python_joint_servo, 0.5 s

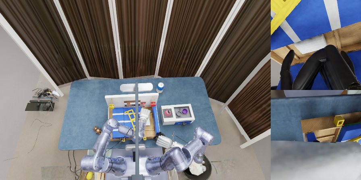R joints 34 -81 -34 -85 -117 97 -72, 215 -182 138, 49 24 -84, -3 97 26, 18, tips -16 96 117, -32 113 143, -31 77 88, -46 80 76, -61 81 63. L joints -94 -115 -32 -81 -9 77 73, 381 -104 102, -13 -36 -92, 94 -35 0, 99, tips 27 71 135, 40 157 140, 32 81 73, 48 82 65, 64 82 55. Camera -92 9 1389, 51 -2 -86, -3 -100 0
right.servo_j([0.590, -1.417, -0.601, -1.480, -2.042, 1.685, -1.262])
right.gripper.move(0.018)
right.move_thumb(-0.016, 0.096, 0.117)
right.move_index(-0.032, 0.113, 0.143)
right.move_middle(-0.031, 0.077, 0.088)
right.move_ring(-0.046, 0.080, 0.076)
right.move_little(-0.061, 0.081, 0.063)
left.servo_j([-1.641, -2.000, -0.559, -1.419, -0.154, 1.351, 1.280])
left.gripper.move(0.099)
left.move_thumb(0.027, 0.071, 0.135)
left.move_index(0.040, 0.157, 0.140)
left.move_middle(0.032, 0.081, 0.073)
left.move_ring(0.048, 0.082, 0.065)
left.move_little(0.064, 0.082, 0.055)

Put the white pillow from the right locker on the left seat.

right.gripper.move(0.000)
left.servo_j([-1.653, -2.037, -0.543, -1.388, -0.140, 1.363, 1.257])
left.gripper.move(0.106)
